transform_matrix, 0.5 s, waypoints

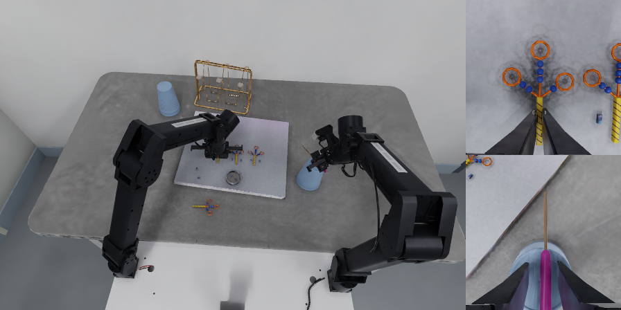R 336 -250 120, 39 26 -88, 55 -83 -1, 23. L 389 74 32, 26 -1 -97, 3 -100 1, 4. Camera -166 2 853, 57 2 -82, 6 -100 2
right matrix: 0.739 0.553 0.386 0.336 0.487 -0.833 0.261 -0.250 0.466 -0.005 -0.885 0.120; gripper: 0.023
left matrix: 0.966 0.027 0.258 0.389 0.029 -1.000 -0.005 0.074 0.258 0.013 -0.966 0.032; gripper: 0.004

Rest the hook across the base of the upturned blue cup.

right matrix: 0.745 0.546 0.384 0.314 0.483 -0.838 0.253 -0.263 0.460 -0.003 -0.888 0.162; gripper: 0.024
left matrix: 0.966 0.037 0.257 0.388 0.034 -0.999 0.017 0.079 0.258 -0.008 -0.966 0.028; gripper: 0.021
